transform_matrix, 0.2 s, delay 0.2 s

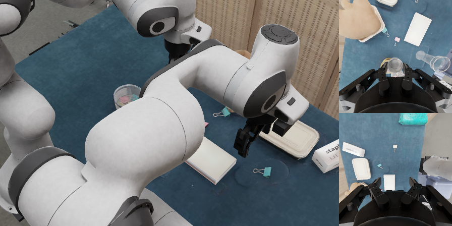R 330 -244 304, -2 -2 -100, -100 -3 2, 85. L 440 106 207, 1 1 -100, -92 -39 -1, 47. Camera -255 -526 1178, 45 43 -78, 69 -72 0
right matrix: 0.034 -0.999 -0.016 0.330 -0.999 -0.034 -0.016 -0.244 0.015 0.016 -1.000 0.304; gripper: 0.085
left matrix: 0.391 -0.921 0.010 0.440 -0.921 -0.390 0.010 0.106 -0.006 -0.013 -1.000 0.207; gripper: 0.047

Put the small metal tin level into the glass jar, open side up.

left matrix: 0.420 -0.907 0.004 0.366 -0.907 -0.420 -0.006 0.081 0.007 -0.001 -1.000 0.228; gripper: 0.006
